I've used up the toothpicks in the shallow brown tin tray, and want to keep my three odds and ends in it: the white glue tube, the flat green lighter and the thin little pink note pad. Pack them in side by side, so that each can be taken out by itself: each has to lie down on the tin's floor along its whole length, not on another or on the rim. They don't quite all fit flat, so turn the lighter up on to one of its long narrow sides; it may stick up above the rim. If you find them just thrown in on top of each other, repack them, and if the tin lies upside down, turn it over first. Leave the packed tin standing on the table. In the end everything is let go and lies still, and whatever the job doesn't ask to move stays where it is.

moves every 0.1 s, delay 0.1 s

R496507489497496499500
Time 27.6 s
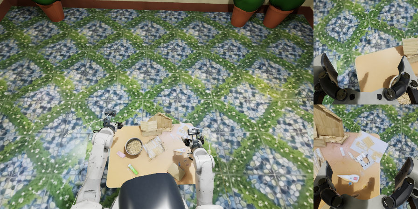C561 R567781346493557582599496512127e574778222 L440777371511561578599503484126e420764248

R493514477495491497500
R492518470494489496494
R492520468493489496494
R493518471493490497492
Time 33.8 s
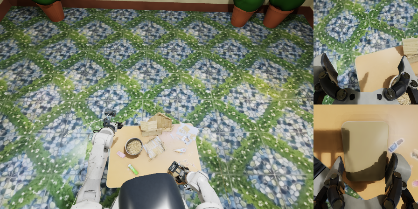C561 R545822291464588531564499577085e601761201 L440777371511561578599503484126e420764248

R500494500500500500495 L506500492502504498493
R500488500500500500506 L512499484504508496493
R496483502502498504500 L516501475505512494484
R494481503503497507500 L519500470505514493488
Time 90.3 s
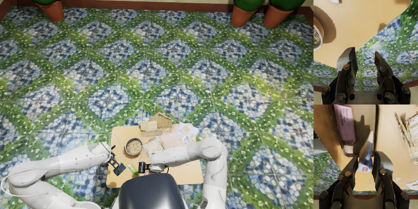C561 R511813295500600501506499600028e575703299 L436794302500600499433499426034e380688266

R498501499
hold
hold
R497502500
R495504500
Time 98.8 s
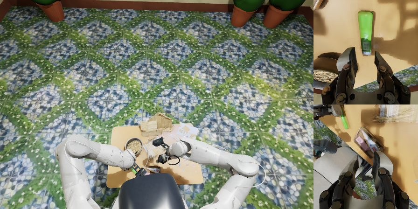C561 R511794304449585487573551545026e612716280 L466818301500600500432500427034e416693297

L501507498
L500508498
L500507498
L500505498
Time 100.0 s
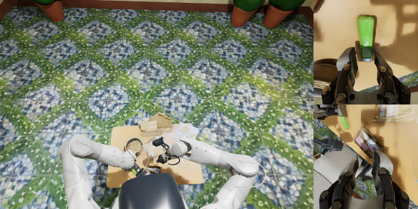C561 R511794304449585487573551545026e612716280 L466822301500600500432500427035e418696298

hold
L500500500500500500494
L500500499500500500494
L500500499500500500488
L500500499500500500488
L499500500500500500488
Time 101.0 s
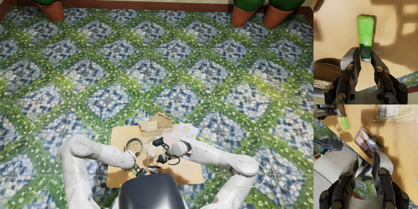C561 R511794304449585487573551545026e612716280 L466822300500600500432500427020e418696298

L500500500500500500494
L500500500500500500504
hold
L500498500
L500497500
L500495501
L500495500
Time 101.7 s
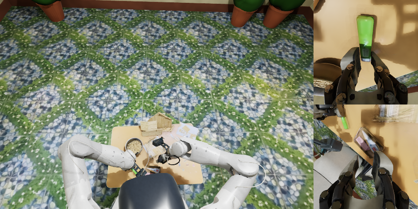C561 R511794304449585487573551545026e612716280 L466821300500600500432500427020e417696298

L500496500
hold
hold
hold
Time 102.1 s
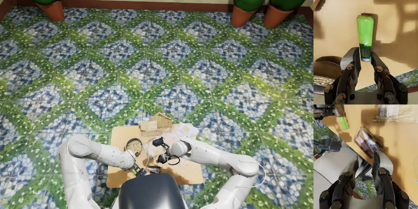C561 R511794304449585487573551545026e612716279 L466820300500600500432500427020e417695298

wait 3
R500497501501505503500 L501495500499498500500
R501493502501509506500 L502490500499497499500
R502490501501512508500 L507488501498492497500
R502489501502515509500 L509489500496487496500
R503488500502516510500 L512490502495484494500
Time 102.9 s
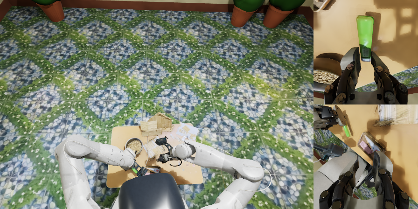C561 R512790306439579499575557533026e618717272 L468816299503600496441498420020e415693297

R503488499502516510500 L512491503494483494500
R503489500502514509500 L512492502494482494500
R502491499501513509500 L513493501494482494500
R500495500501509506500 L512493501494482494500
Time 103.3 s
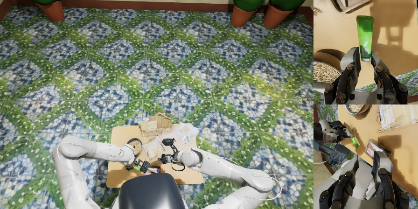C561 R513786306431571515573565521026e624719263 L473813300512599489460495409020e411693295

R499499498500504503500 L512493501494482494500e486509493
R498500499 L512494501494482494500e485510492
R498501500 L513494500494482493500
R497502501 L512494500494482494500
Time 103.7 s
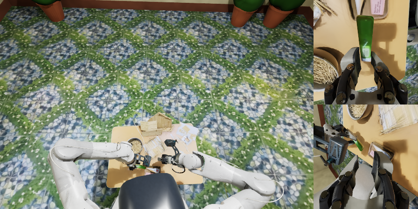C561 R513785306430568519571568517026e626720260 L478809300525595484487487402020e406696292

R497502501 L512494500494482494500
R497502500 L512494500494483494500
R497502500 L513494499494482494500
R497503500 L513495499493482494500
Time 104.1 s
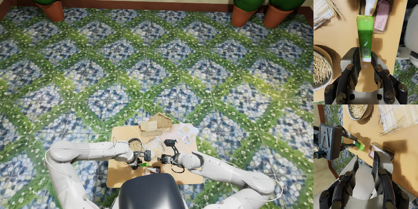C561 R512786306429568519571568517026e625720261 L483807300536592484509480402020e402698290

R497503501 L512495499493483493500
R497503500 L512495500494482493500e487513490
R497503500e498506501 L512495499494482494500e488514489
R497503500 L513495497493482494500
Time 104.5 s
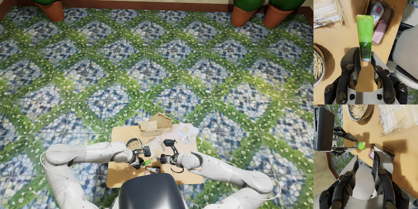C561 R511787307430568519571568517026e624721262 L487804300547587486531469410020e398701287

R497503500 L513495499493482494500
R497502500 L512495499493483494500
R497502501 L512495498494483494500
R497502501 L512495498494482494500
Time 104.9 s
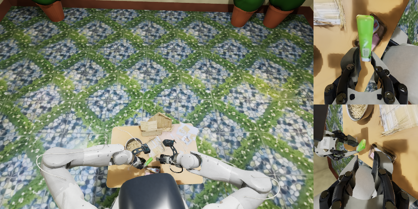C561 R510788307429568519571569517026e624723262 L493801300558581493552456427020e394705284

R497503501 L513496498493482493500
R497503501 L513496498493483493500
R497503501 L512496498493483494500
R497503500 L512496498494482494500e493517488
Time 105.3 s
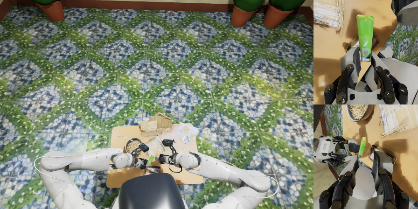C561 R509789307429568519571569517026e623723263 L498799300566575501564444447020e392710281

R498503500 L511497498494483494500e494519488
R498502500 L508498497495490496500
R498502500 L507498498496491497500
R498502500 L507498500497489497500
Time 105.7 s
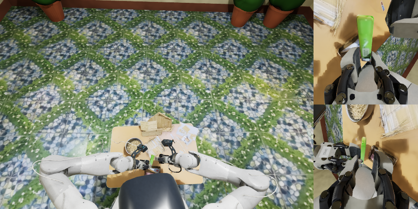C561 R508789307429568519571569517026e623723264 L501798300569571509569437464020e390715278

R499502500 L507499497496490496500
R499502500 L505499498497494497500
R498502500 L504500499497493498500
R497502500 L506499500497490497500
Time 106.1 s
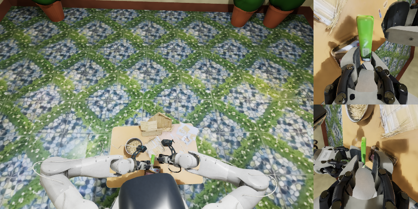C561 R508790308429568519571569517026e622724264 L503797299571569514570434474020e390717276

R498502500 L505499498497494498500
R499502500 L503500497
R499502500
R499501500
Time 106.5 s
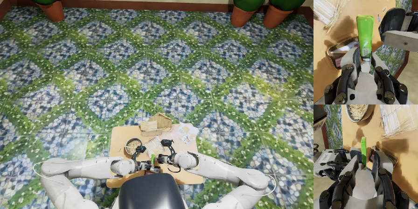C561 R507790308429568519571569517026e622724265 L505797299571568517570432481020e390719276

R499501500
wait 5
R498502500500500500494
R497503500500500500494
R496504499
R495505499
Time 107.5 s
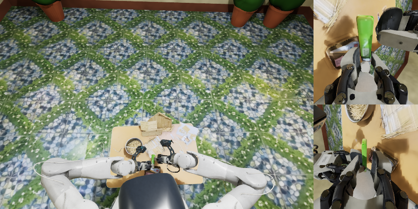C561 R506791308429568519571569517021e621725266 L505797299571568517570431481020e390719276

R496504499
R497503500
R497503500
R498503500500500500494
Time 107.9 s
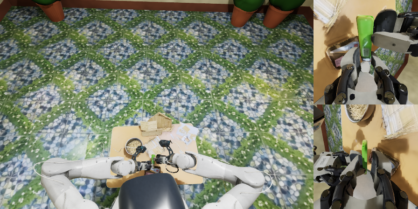C561 R504793308429568519571569517021e620726267 L505797299571568517570431481020e390719276

R499501499500500500494
R500500500500500500490
R500500499500500500491
R500500499500500500493
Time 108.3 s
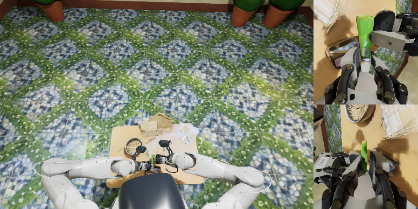C561 R504793308429568519571568517008e620726268 L505797299571568517570431481020e390719276

R500500500500500500495
R500499499500500500495
R500499499500500500495
hold
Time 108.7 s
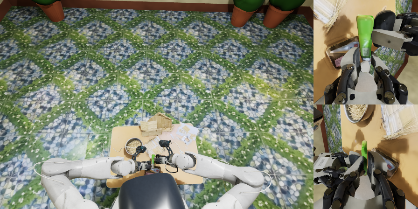C561 R504793308430568520571568517006e620726268 L505797299571568517570431481020e390719276

hold
R499500500500500500504
hold
hold
hold
R500500500500500500514
R500500500500500500508
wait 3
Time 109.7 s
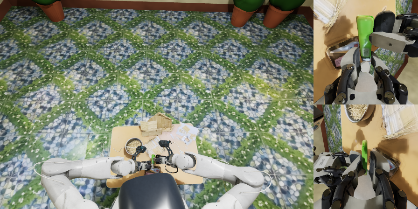C561 R504793307430568520571568517014e620726268 L505797299571568517570432481020e390719276

hold
R499501501
R498502501
R499502501500500500495
R500501500500500500495
R500500500500500500493
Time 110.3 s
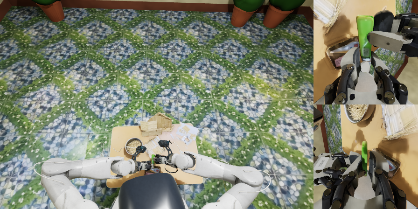C561 R504794308429568519571568517009e619726268 L505797299571568517570432481020e390719276

R500500500500500500495
R500500500500500500495
R500500500500500500495
R500499500500500500495
R500499500500500500504
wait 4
L500500500500500500514
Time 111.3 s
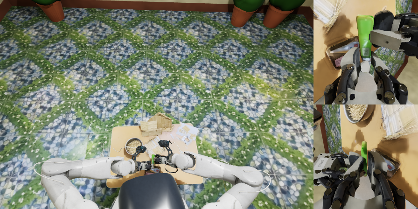C561 R504794308430569519571568517006e619726268 L505797299571568517570431481020e390719276

L500500500500500500509
L500500500500500500505
hold
hold
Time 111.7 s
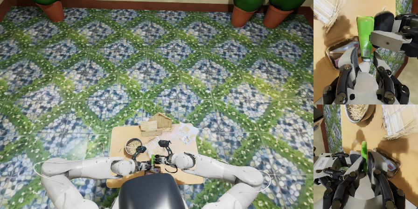C561 R504793308430568519571568517006e619726268 L505797299571568517570431481029e390718275

hold
L497498499
L495495499
R500501500 L488489497
R500501500500499499500 L482484495501501500500
R499503498502495497500 L477485498504504502500
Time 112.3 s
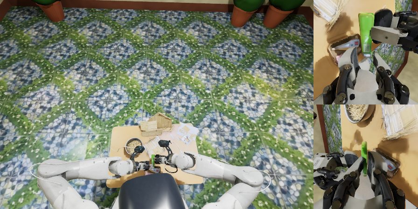C561 R504794308430569519571568517006e619726269 L500793298571568517570432481029e386715273

R498505497503491495500 L475489500505508504500
R498507496503487492500 L472495503507512505500
R498507497504485491500 L471499506509514506500
R497507498505485491500 L470503507509514508500
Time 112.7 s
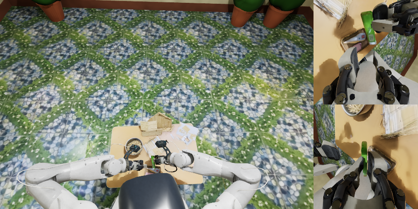C561 R504796306434574512573561530006e616725273 L491791298570571512570437465029e381709268

R497507497505485490500 L470503507509514508500
R497507497505484490500 L470502508509514507500e492493487
R497507497505484490500 L469503508509514507500e493495486
R498508497505484490500e482496516 L470503508509514507500
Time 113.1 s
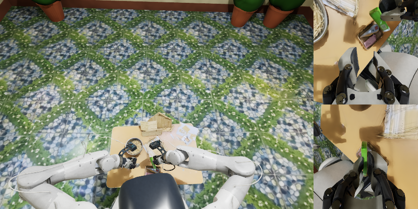C561 R503800305445583502572546552006e609721281 L478792301564577507564452440029e378704263

R497508497505484491500e481497515 L470502507509514507500
R496507497504485491500 L470502508509514507500
R497508496505484490500 L470503507509514508500
R498508497505484490500 L470503507509514508500
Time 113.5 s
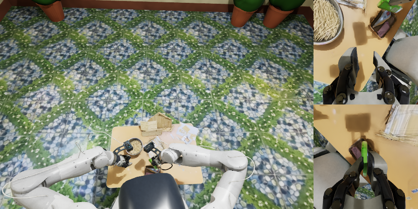C561 R502803303457590497563533570006e601718288 L466793304557582505553467422029e376702259

R498508496505484490500 L470502507509514507500
R498507497505485491500 L470502507509514507500
R498507497504486492500 L473502507508512507500
R499505499503491494500 L482502505505508504500
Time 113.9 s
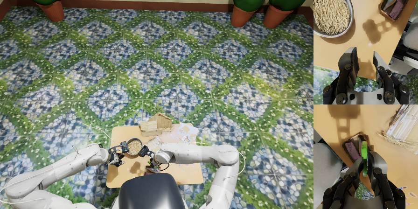C561 R501806301470595494550521584006e592715293 L455794306551586505538482409029e374700256

R499505498503490493500 L485501504504507503500
R499506497503488493500e482500506 L485501503504507504500
R498505498503490494500e485502505 L488501503503505503500
R497506497503490493500 L494500502502502501500
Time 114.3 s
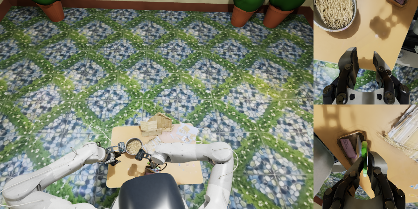C561 R501808301480598495539513591006e585713296 L450794308547588504530488405029e374699254

R497506496504487492500 L498500502
R498504497503490494500
R499504498503491494500
R499506498503488493500
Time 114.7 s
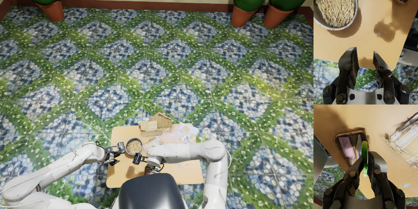C561 R501810300490599497526506596006e577713298 L449794308547588505530489405029e374699254

R499505498503490494500
R499504499503492495500
R499504498503491494500
R499503498502494496500
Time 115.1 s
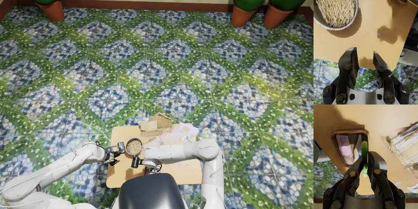C561 R500812299499600500513501599006e571711300 L449794308547588505530489405029e374699254

hold
hold
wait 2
R500503501500498500500
R500506501500497500500
